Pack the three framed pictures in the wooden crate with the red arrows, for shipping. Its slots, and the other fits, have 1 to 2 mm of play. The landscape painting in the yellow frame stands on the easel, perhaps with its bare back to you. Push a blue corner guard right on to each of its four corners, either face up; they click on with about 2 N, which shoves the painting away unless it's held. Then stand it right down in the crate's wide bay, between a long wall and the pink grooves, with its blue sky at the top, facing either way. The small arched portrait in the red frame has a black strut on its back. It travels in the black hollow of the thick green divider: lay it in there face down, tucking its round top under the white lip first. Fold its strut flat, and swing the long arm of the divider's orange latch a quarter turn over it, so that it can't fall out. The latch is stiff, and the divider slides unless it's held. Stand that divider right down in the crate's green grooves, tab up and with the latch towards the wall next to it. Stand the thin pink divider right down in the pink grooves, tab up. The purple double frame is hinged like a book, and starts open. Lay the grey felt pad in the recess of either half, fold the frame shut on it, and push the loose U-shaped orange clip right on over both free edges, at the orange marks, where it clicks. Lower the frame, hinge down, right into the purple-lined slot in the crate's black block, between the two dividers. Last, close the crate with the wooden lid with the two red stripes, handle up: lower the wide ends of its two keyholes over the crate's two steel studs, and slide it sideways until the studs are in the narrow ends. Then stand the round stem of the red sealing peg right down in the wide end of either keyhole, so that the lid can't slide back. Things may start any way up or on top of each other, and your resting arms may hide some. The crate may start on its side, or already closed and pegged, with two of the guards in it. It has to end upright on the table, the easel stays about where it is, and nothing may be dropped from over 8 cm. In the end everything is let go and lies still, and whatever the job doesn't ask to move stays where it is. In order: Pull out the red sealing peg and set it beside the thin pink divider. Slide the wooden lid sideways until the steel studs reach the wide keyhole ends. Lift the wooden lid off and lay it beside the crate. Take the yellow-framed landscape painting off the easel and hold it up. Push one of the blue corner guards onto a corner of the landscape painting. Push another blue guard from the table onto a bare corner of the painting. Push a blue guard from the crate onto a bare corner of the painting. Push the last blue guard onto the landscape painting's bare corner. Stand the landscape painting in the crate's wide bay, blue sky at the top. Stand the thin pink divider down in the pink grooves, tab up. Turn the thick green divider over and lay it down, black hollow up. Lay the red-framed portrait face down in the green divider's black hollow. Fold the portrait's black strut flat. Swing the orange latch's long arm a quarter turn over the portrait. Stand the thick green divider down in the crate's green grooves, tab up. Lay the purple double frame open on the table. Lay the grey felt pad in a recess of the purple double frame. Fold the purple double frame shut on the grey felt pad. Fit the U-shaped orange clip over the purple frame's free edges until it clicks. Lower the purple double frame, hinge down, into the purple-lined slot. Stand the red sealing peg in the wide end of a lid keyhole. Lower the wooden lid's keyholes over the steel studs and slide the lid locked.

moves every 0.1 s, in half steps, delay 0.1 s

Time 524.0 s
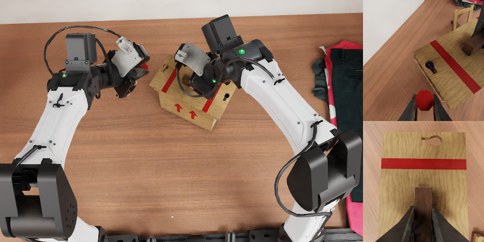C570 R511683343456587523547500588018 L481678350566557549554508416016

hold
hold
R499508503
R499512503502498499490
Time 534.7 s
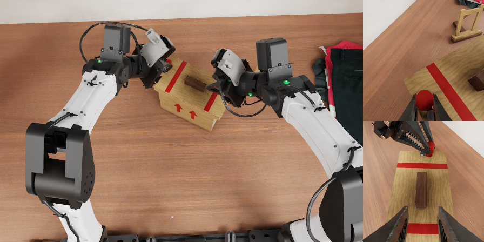C570 R523681342430561537546499589032 L496689360567560543554499416016

L501514502
L499512503
L501510502
L501506502
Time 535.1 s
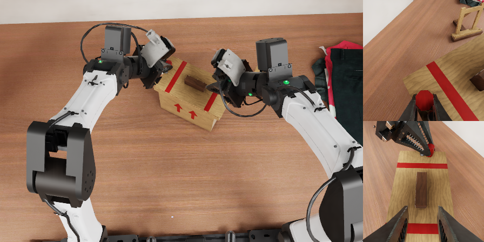C570 R523681342430561537546499589032 L496690360567561542554499416016

L501506502
L501506502
L499506503
L500506500
L500506500
L500506500
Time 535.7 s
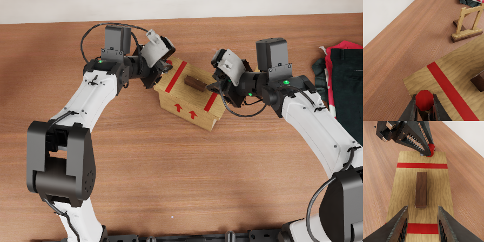C570 R523681342430561537546499589032 L496690360567560543554499416016

L500506500
L500506500
L500506500
L500506500
L499506498
L499506498498500501514
L497506499498500501514
L497504499498500501511
L499500498
hold
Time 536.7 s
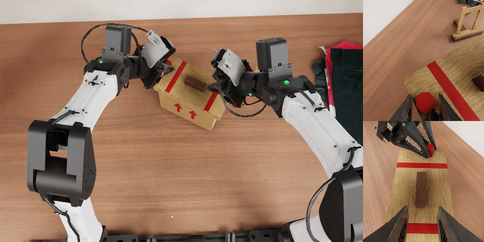C570 R523681342430561537546499589032 L496690361567560542554499416028

hold
L490472507506498499500
L481444516513496499500
L479432512513498499500
L478420506514498498500
L471406500516498497500
L465390496519498498500
L462378493522500496500
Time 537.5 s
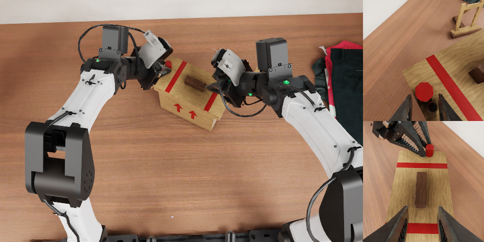C570 R523681342430561537546499589032 L492690358566564540555495417028

L464370493527502496500
L476388496524504495500
L491406500522506494500
L503422501519506493500
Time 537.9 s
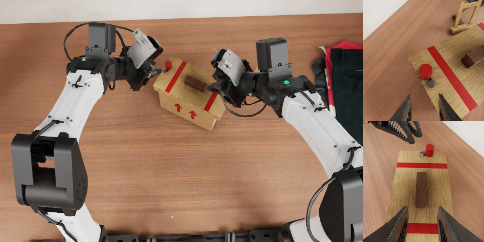C570 R523681342430561537546499589032 L487686355565565540556496417028

L503428503519506493500
L505432502516504492500
L504438498515504493500
L504436498515504493500
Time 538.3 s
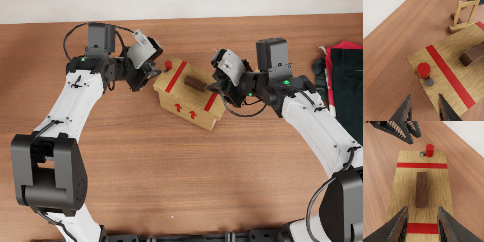C570 R523681342430561537546499589032 L487686355565565540555496417028

L504436500515504493500
L505436502515504493500
L505434502516504492500
L504434505516504492500
